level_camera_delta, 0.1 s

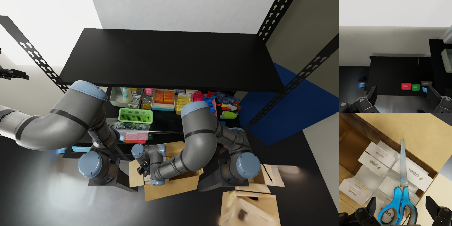R -125 1166 225, 12 99 -12, -71 0 -71, 87. L -747 601 552, 0 88 48, 100 0 0, 88. Camera 1015, 2 86 51, 100 -2 0

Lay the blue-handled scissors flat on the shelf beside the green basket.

R502510497500501500479
